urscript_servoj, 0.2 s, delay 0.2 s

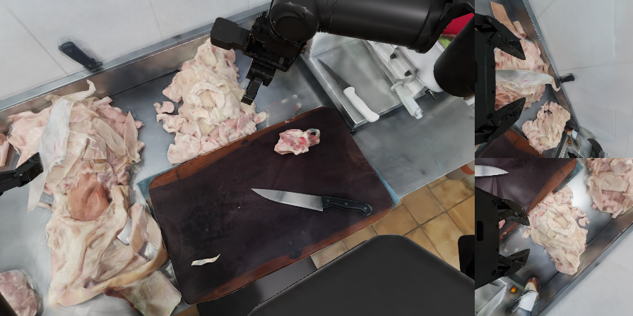R joints 82 -146 -84 -80 -89 71 -5, 565 -176 160, 28 6 -96, 70 -69 16, 66. L joints -27 35 8 -97 -6 57 -64, 601 378 216, 68 -42 -60, -54 -84 -2, 95. Camera 173 46 807, 32 -15 -94, -42 -91 0
servoj([1.4389, -2.5526, -1.4629, -1.4039, -1.5611, 1.2424, -0.0948]) # right
rq_move(78) # right
servoj([-0.4761, 0.6144, 0.1324, -1.6960, -0.0985, 0.9904, -1.1117]) # left
rq_move(0) # left

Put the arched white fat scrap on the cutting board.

servoj([1.5864, -2.7750, -1.6884, -1.0393, -1.7320, 1.2200, -0.3735]) # right
